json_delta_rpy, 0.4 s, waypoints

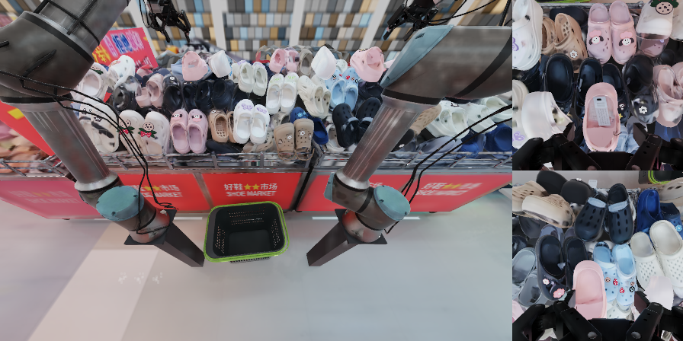R 600 -617 1329, 42 5 -91, -1 100 5, 88. L 645 360 1317, 43 0 -90, -1 100 0, 88. Camera -263 0 1399, 68 0 -73, 0 -100 0

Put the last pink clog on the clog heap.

{"right": {"position": {"x": -0.1, "y": -0.3, "z": -0.1}}, "left": {"position": {"x": -34.6, "y": -1.5, "z": 5.0}, "rotation": {"roll": 0.1, "pitch": 0.9, "yaw": 0.0}}}
